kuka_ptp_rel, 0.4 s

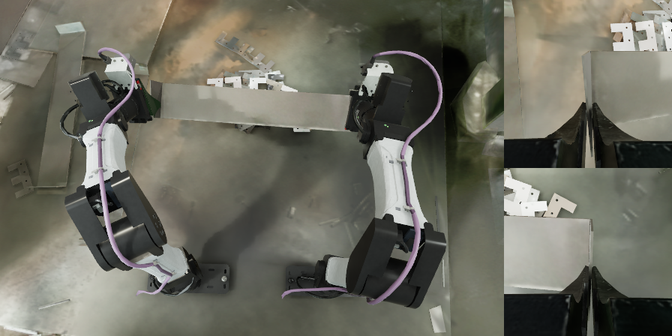R joints -12 87 61 -18 -9 -5, 400 -227 140, 73 2 -69, -2 -100 -5, 2. L joints 27 100 66 -11 38 10, 425 275 126, 78 -30 -55, -14 -94 31, 6. Camera 3 21 890, 31 0 -95, 2 -100 1

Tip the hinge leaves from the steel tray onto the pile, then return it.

R: PTP_REL {A1 0.50, A2 -0.60, A3 0.14, A4 -8.68, A5 0.16, A6 -1.74}
R: GRIP(0.0)
L: PTP_REL {A1 3.46, A2 -3.53, A3 -1.16, A4 -11.75, A5 -2.67, A6 5.28}
L: GRIP(0.0)
